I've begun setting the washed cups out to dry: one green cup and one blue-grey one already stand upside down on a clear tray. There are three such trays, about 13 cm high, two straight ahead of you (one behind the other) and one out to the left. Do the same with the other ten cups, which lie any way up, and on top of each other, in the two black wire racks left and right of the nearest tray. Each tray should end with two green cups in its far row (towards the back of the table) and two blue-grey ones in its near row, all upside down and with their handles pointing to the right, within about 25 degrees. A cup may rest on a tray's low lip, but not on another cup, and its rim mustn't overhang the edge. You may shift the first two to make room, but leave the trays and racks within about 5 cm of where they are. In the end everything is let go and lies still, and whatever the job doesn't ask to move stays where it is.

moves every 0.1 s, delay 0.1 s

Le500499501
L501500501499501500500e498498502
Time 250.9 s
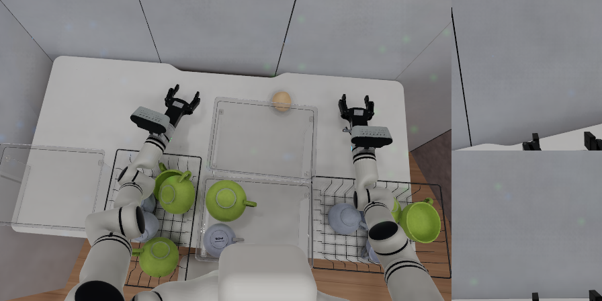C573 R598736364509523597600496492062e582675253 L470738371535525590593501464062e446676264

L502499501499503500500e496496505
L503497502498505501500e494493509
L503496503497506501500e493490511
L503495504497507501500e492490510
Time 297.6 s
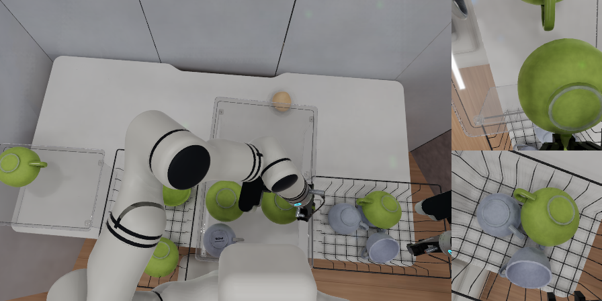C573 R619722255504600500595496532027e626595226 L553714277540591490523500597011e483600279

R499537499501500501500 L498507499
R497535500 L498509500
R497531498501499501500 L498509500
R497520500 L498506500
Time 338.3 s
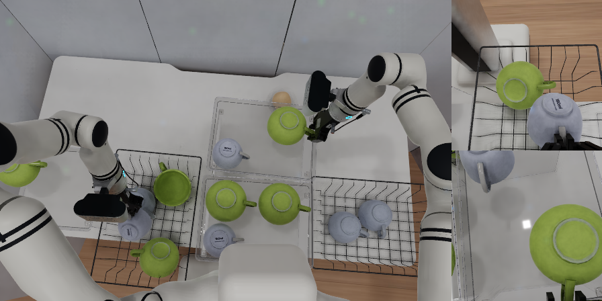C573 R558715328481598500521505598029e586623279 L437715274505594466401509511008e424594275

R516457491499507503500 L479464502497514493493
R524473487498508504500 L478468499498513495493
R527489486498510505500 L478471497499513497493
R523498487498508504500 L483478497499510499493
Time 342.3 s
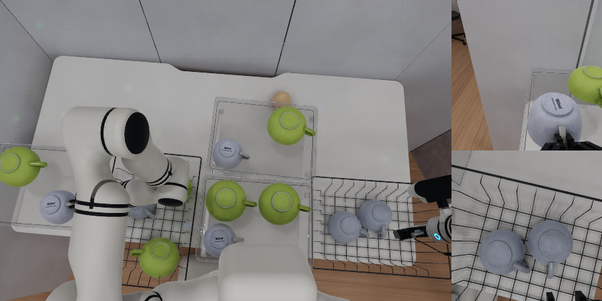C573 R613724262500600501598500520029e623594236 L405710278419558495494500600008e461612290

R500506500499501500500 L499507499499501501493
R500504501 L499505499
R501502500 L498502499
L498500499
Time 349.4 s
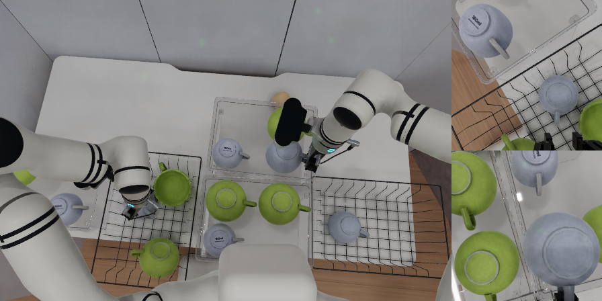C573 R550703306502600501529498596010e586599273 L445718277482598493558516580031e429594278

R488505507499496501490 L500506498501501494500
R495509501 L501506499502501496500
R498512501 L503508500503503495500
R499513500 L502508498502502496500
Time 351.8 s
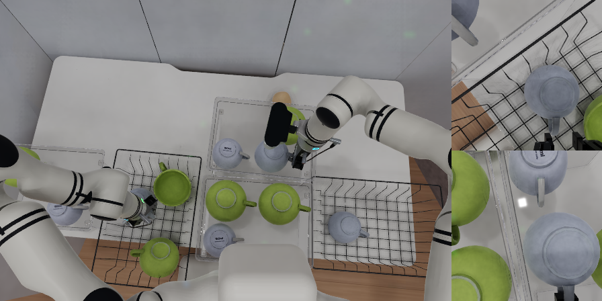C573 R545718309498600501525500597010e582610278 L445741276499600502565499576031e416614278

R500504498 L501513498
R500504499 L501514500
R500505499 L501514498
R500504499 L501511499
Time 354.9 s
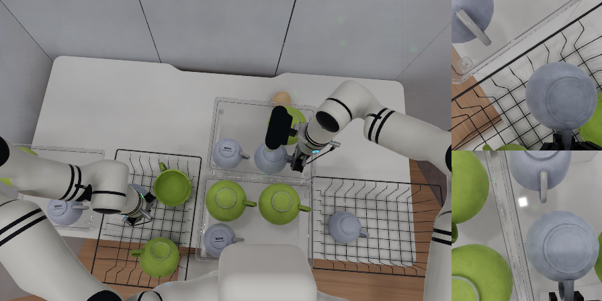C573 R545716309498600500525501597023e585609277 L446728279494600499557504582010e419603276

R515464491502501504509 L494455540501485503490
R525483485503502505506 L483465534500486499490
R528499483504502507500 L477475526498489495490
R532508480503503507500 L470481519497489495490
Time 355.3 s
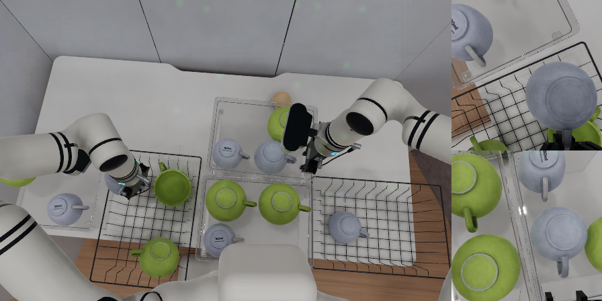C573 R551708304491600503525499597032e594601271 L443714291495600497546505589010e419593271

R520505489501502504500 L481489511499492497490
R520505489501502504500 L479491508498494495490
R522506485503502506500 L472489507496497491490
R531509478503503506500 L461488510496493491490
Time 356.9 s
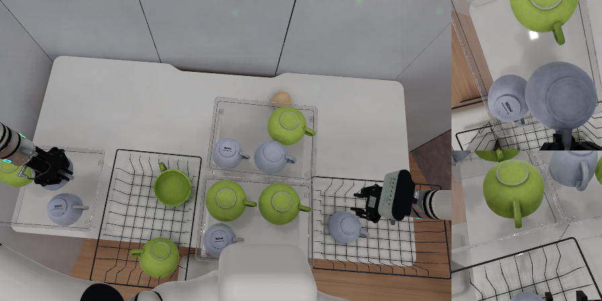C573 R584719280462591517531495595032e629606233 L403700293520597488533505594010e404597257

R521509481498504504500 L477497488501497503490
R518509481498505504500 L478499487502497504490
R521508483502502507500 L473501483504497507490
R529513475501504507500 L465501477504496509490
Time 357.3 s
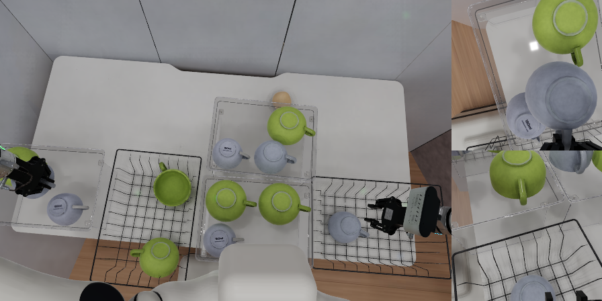C573 R594722274456588520533496594032e632611224 L393700287514599492529503596010e403594251

R517509482499504505500 L478499485502497505490
R516508483499503505500 L481504486502497505490
R521507484502501507500 L477510484504497506490
R525511479501503507500 L473511480503496507490
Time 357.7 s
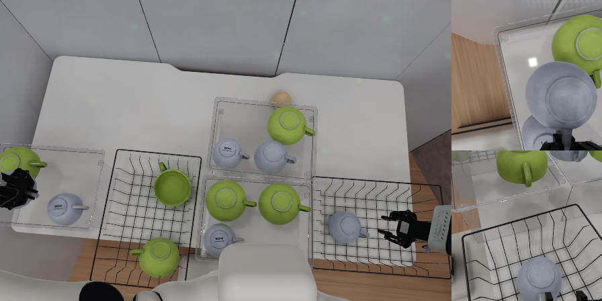C573 R603726266450584522536497593032e633617217 L384702281506600497526501597010e403590246

R514507487500503505500 L482506486502497505490
R510505491501502504500 L492509494
R511503492502501504500 L496513497
R512505491501501504500 L498514497
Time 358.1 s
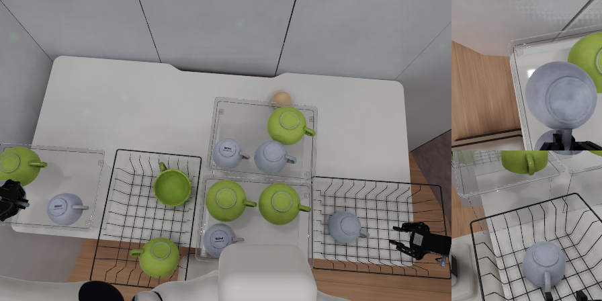C573 R610729260445580524538498593032e634625213 L378706277500600500523500597010e403589243

R508503494501501503500 L498512497
R506502497501501503500 L498509498
R505501497 L498507498
R505501499 L497506499
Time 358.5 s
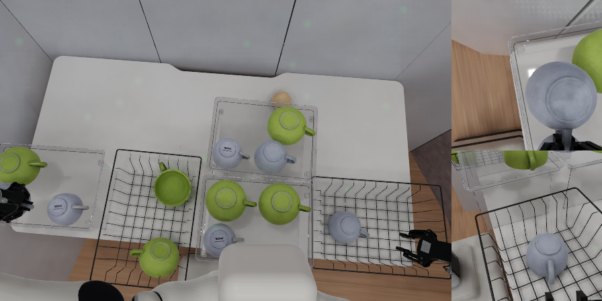C573 R614730257442578525539499592032e633630213 L379710277501600500523500597010e402591245

R504501499501500502500 L497506498
R504501498 L497507498
R503501498501500502500 L497506498
L498503499
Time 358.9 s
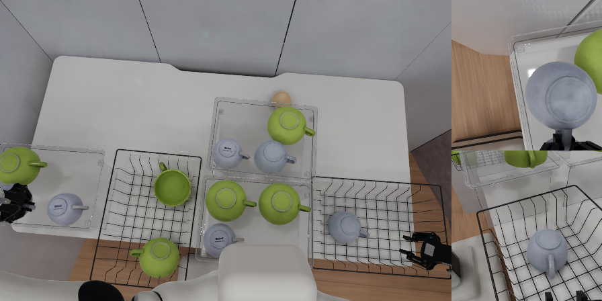C573 R616731255441576526539500592032e633634214 L378713277501600500523500597010e402593246

L498501499
R499499502 L497500499
R500499502 L498500499
L498500499
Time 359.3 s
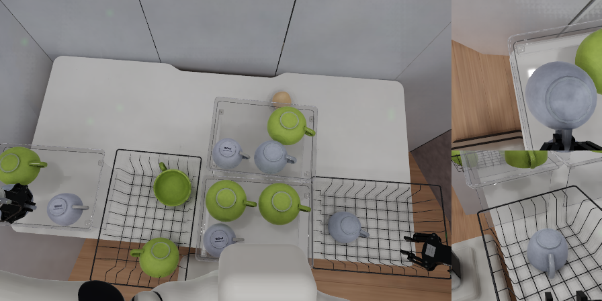C573 R616731255440576526540500592032e633635214 L378713277501600500523500597010e401593246

L498500498
L498500499
L498500499
L498500499
L498499499
L498499499
L498499499
L498499499
L498499499
L498499499
L498499499
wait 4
R491512504 L500504500
R483524508 L500508499
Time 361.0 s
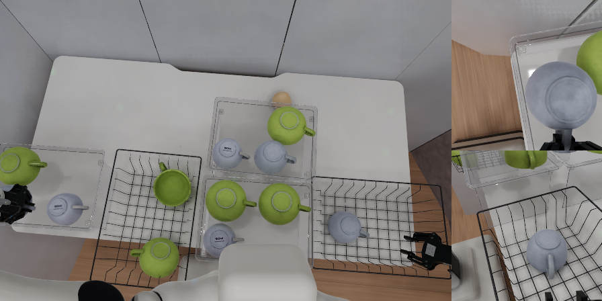C573 R616733256441576527540499592032e632636215 L378714277500600500523500597010e401593246

R480524507 L501509499
R480525508499500500500 L502509499499500501490
R480526508 L502508499
R480522508 L503507501
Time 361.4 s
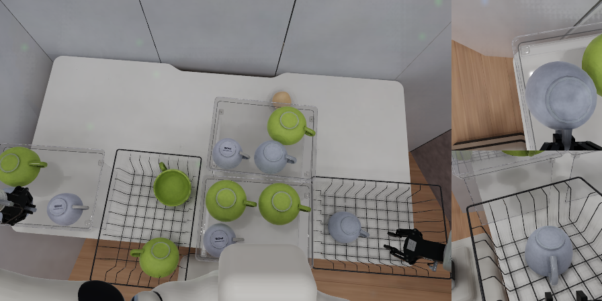C573 R609742259441576526540499592032e631641216 L377716276499600499522501598010e401594247

R488512504 L502505501
R491510503 L501505501
R491512503 L501505500
R490512503 L501505500
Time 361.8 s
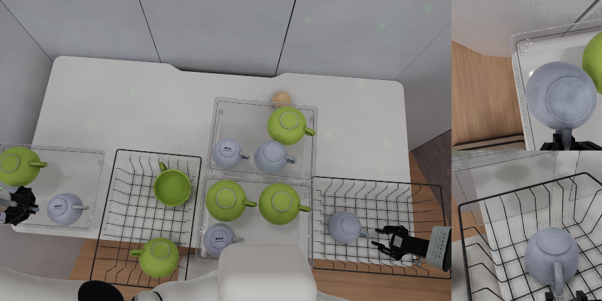C573 R604748261441576526540499592032e630645217 L378718276499600499523501597010e401596248

R492510502 L501504500
R494508502 L501504500
R496506501 L501503500
R496505501 L501503500
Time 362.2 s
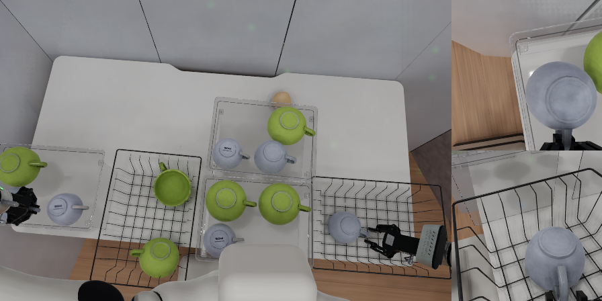C573 R602751262441576526540500592032e629648218 L378719276499600499523501597010e400596248

R496506501 L501504500
R495506501 L501504500
R496506501 L501504500
R498504500500500499468 L501503500
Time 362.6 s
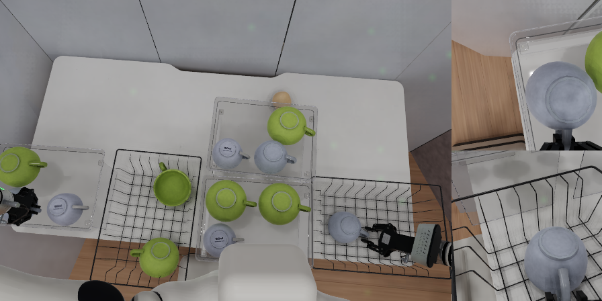C573 R600753263441576526540499592032e629649219 L378721276499600499523501597010e400597248

R499502500500500499468
R500500498500500500481
R501500498499500500490
R501501498499500500490
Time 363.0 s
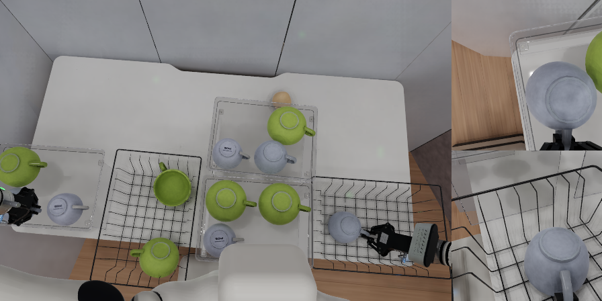C573 R599754263441576526539499592010e628649219 L378721276499600499523501597010e400597248

R501501499500500500490
hold
hold
hold
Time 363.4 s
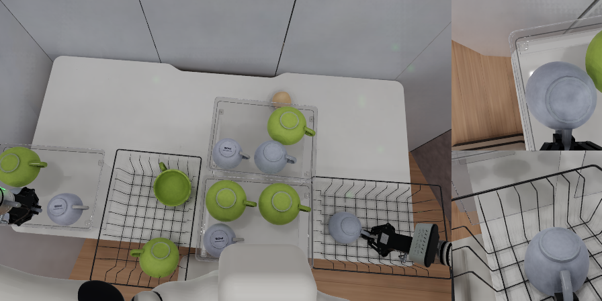C573 R600754263441576526539499592010e629649219 L378721276499600499523501597010e400597248

hold
R500487499 L500500500500500500514
R500475500 L500500500500500500513
R501465500 L500500500500500500511
R502462501
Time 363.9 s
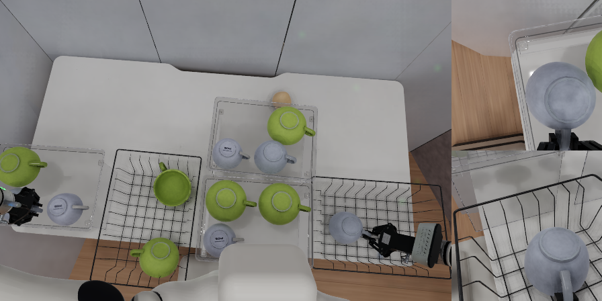C573 R599748263441576526539500592010e630643217 L378721276499600499523501597021e400597248

R502470500
R498466500501498500490 L500482500
R491458500502497502490 L500464500
R484454500503495502490 L507457506500504499500
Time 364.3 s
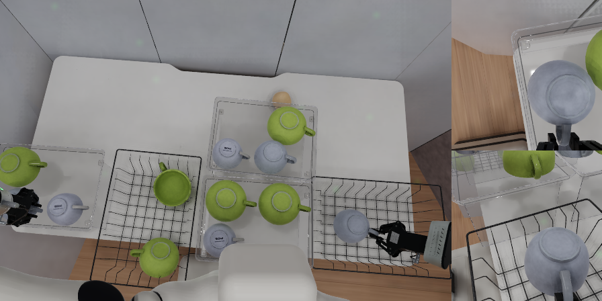C573 R597734263440575526538499593010e633631214 L378717275499600499523502597022e401595247

R481457496502493502490 L517459508499508498500
R478463494501492501490 L527475511499512497500
R477470493501492500490 L531491513499514496500
R480477494501493500490 L529498510499512496500
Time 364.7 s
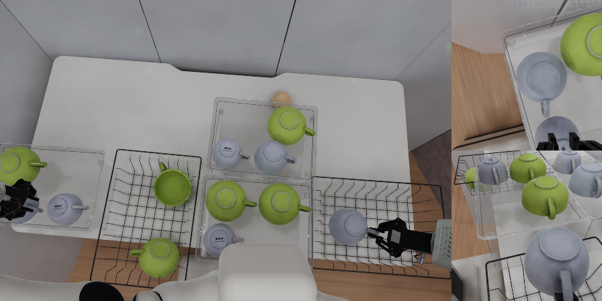C573 R589718262435573522528496596010e633618213 L386704278502600497534503594022e404588244

R478480494499492499490 L528500510499512496500
R472481494499490498490 L531501510499513496500
R472483495500490499490 L530502510499512496500
R472487497499490499490 L530504509499512496500
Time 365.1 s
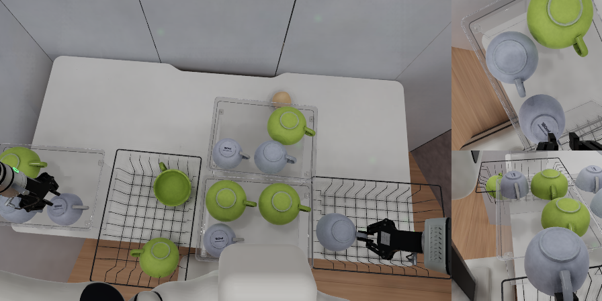C573 R578710260434574514517497599010e632610215 L397705281507600494550502587022e405588247

R468489498498490498490 L531505510499514495500
R469489500500490499490 L529505509499513495500
R469491500501490499490 L529507509500512496500
R466492500500491499490 L531510509500513495505
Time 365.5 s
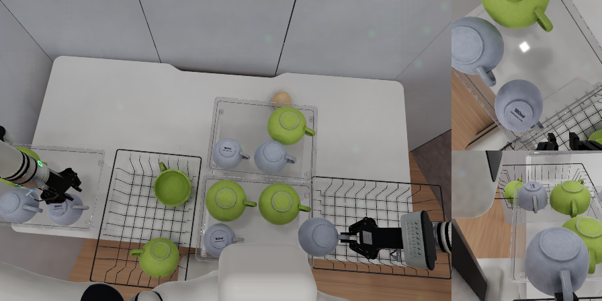C573 R567707259435576504505499600010e631607221 L409707285512599491564499577022e405591251

R466491500500491500490 L529509509500512495500
R467494500500492500490 L529511509500511496500
R465497500500492500490 L531514511500513495500
R467496500501492501490 L530513509500512495500
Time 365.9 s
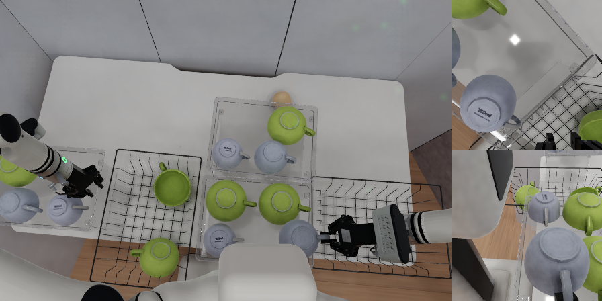C573 R554705258436577496495501600010e630608229 L420711288516598488576495564026e406595257

R470500500501493501490 L529514509500511495500
R474505498500495500490 L528515509501512495500
R476505498501495501490 L526514508501510495500
R483502499501496501490 L517509505500507497500
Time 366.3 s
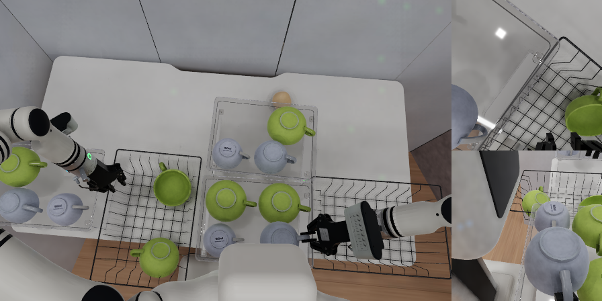C573 R544707258436577492488501599010e629612238 L432717291521597486585489551026e407601264

R491506499 L514508505500505497500
R496510499 L514507505501505497500
R498511499 L513507504501505497500
R498509499 L509506503500504498500
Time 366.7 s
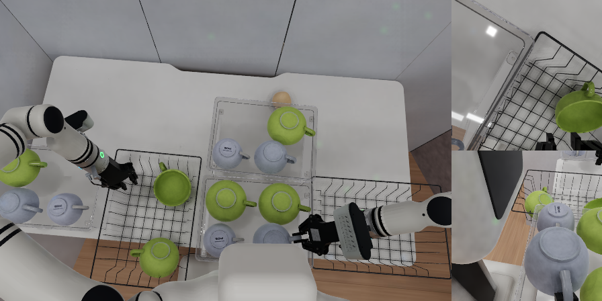C573 R540710258436577491485500599010e628615242 L438721293524596484589484543026e408605268

R498508498 L508505502500503498500
R498507499 L507504501500503498500
R498506499 L507504502
R499506499 L507504502500502498500
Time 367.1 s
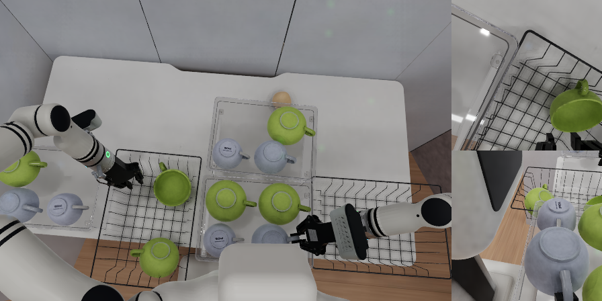C573 R540713258436577491485500599010e628618243 L441723294526595483590482540026e409607269

R499506499 L507504503501503498500
R499503499 L504502501
hold
hold
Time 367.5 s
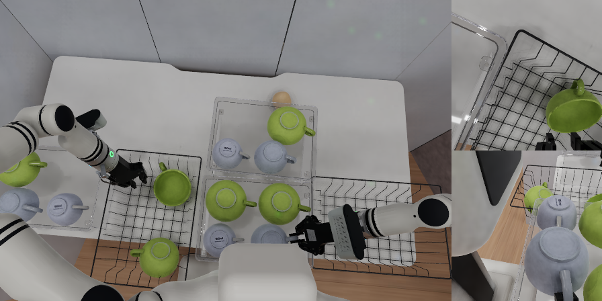C573 R540715258436577491485500599010e627619244 L442724294527595483591481537026e409609270

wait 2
R499504499 L504514498
R499508499 L507528495
R499508500 L508529492
R498507500500501501490 L509529492
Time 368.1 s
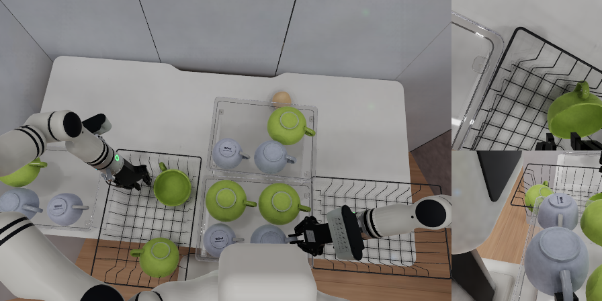C573 R540717258436576490485500599010e627621244 L444731293527595484591480537026e410613272

R498507500 L508530494
R499507500 L507527493
R499504500 L504515496
R499504500 L503512497
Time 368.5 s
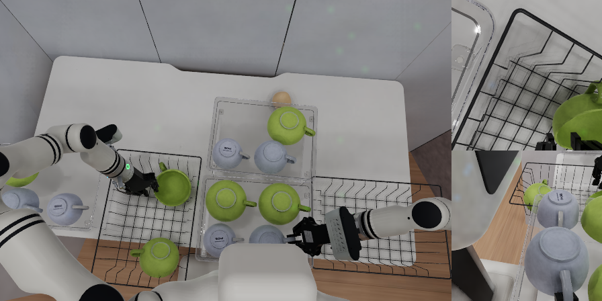C573 R539719258436576491486500599010e627623245 L447741291527595484591480537026e411620275

R500504500 L503514497
R500504501 L503514496
R500504500 L502512497
R500503500 L502510498
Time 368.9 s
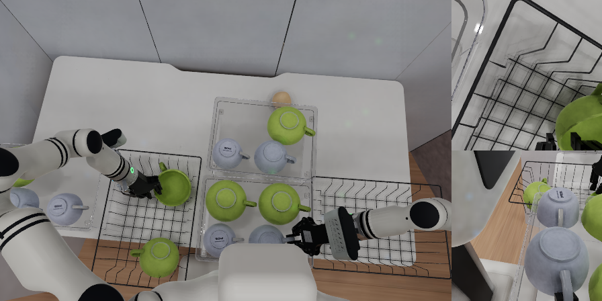C573 R539721258436576491486500599010e627624245 L448746291527595484591480537026e412624276

L501506497
R500502500 L501505498
R500503500 L501507498
R500504500 L501508498
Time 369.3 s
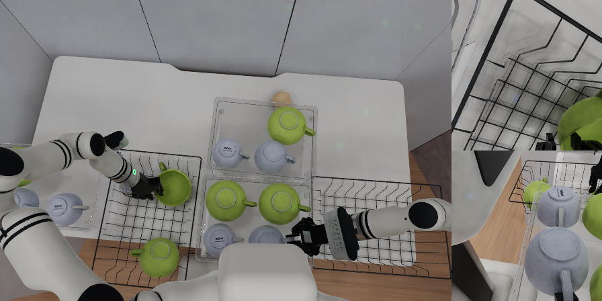C573 R539722258436576491486500599010e627625245 L449749290527595484591480537026e413626276

R500504500 L501507498
L500504498500500500473
L500502499500500500473
L499501499500500500485
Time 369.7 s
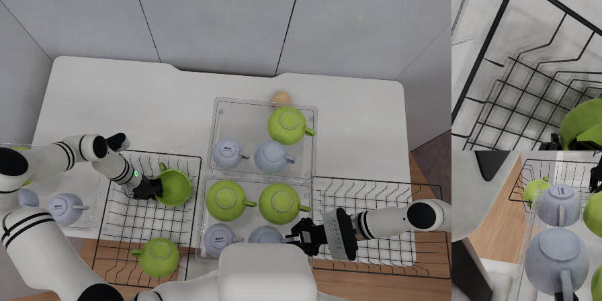C573 R539723258436576491486500599010e627626245 L450750290527595484591480537012e413627276

L499500499500500500493
L500501499500500501492
L500501499499500501492
hold
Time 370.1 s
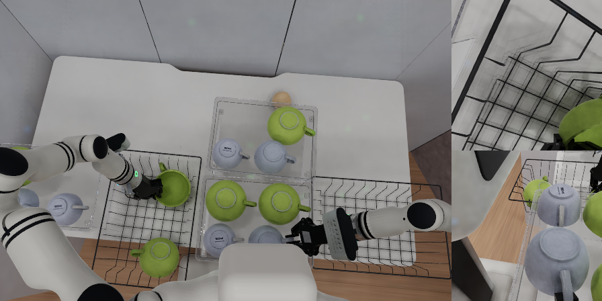C573 R539723258436576491486500599010e627626245 L450750290527595484591481538008e413627276

hold
hold
hold
R500500500500501500514 L499487499
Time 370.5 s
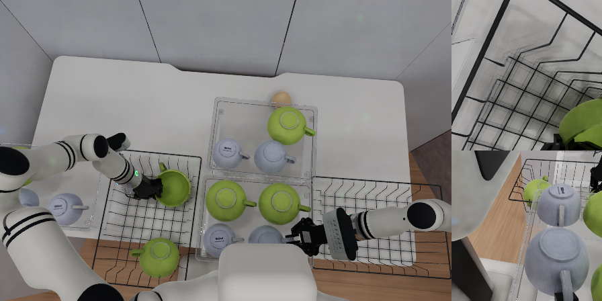C573 R539723258436576491486500599010e627626245 L450750290527595484591481538008e413626276

R500500500500501500513 L499474499
R501500500500500500510 L499465502502501499493
L499463504503502499493
L499470503503502500493
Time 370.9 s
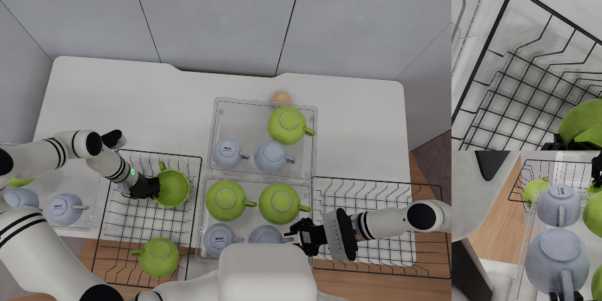C573 R539723258435576491486500599022e627625245 L449741289527595484591480537008e412618275

R500481501 L499472506506503499493
R500462501 L498470506509505497493
R498459503497502499500 L496474507512506497493
R498464505495505498500 L495480506512506497493
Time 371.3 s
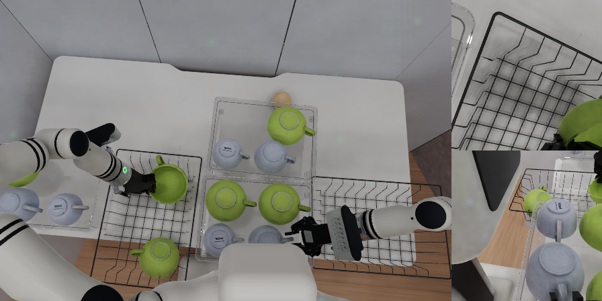C573 R538713258435575491488502599022e627619244 L449729291529595491592474528008e408608269

R497473506497504499500 L496487503508504498493
R493482507493507499510 L497487505509504498493
R487487510488512498510 L498484506513507497493
R484487513488512498506 L496483506514507497493
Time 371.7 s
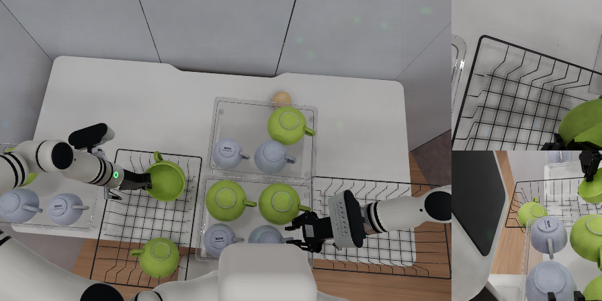C573 R535703260435575489499513599028e626611245 L448723292533594503593467514008e404602261

R483486512488511499500 L496485505513506497493
R483487511488511499500 L497486506513506498493
R483487511487512498500 L497487506513506498493
R483486511487512498500 L499487505514506498493
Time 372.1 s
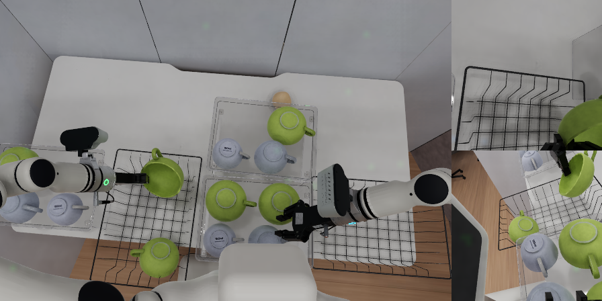C573 R529698265435574487519532593031e621608252 L448716295538591518593462495008e400599251

R483486511488511498500 L498489504513505498493
R483487510488511498500 L498489502512505499493
R483487510488511498500 L498489503513505499493
R483487510487511498500 L499490502513506499493
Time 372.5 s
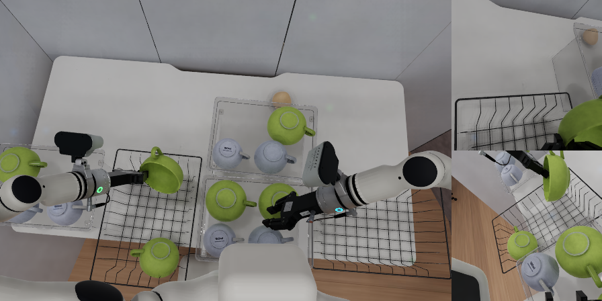C573 R522693269434574485536549579031e616605257 L449710298543584532590464476008e397600241

R483487511487512498500 L499491501512504498493
R483487511487512498500 L501491500512504498493
R483486510487511498500 L501491500513505499493
R483486510487511497500 L503491501513505499493
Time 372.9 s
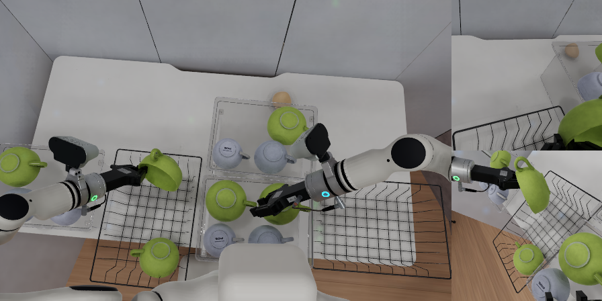C573 R516688274433572483552562559031e610602262 L449705300547576545586471459008e393605229

R483487510487511497500 L504490501513505498493
R482487510487511497500 L505489501514505499493
R482487510487511497500 L503490502514504499493
R482486510488511497500 L505490502514505500493
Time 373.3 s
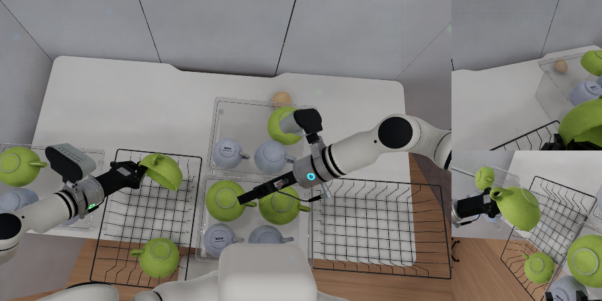C573 R509682279433571480563569535031e603599266 L451701301552565555582481445008e392615216

R483487510487511497500 L505490503514504500493
R483487509487511497500 L506489504514504500493
R483487509487511497500 L506489504514504501493
R482487509487511497500 L507489504515504501493
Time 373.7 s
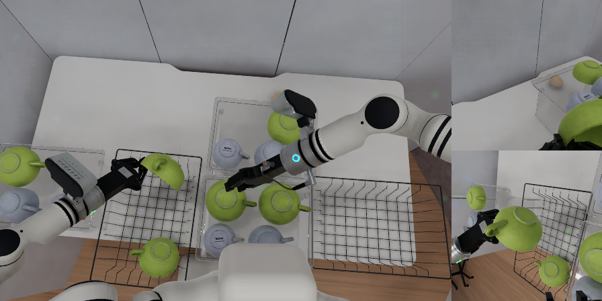C573 R502677283432570478570571508031e596597269 L453697303555554564577496436008e394626205

R482487510487511496500 L507489504515504501493
R483487509486510496500 L507489504515504501493
R482486509486510496500 L507488505515504501493
R482488509487511496500 L508489505515503501493
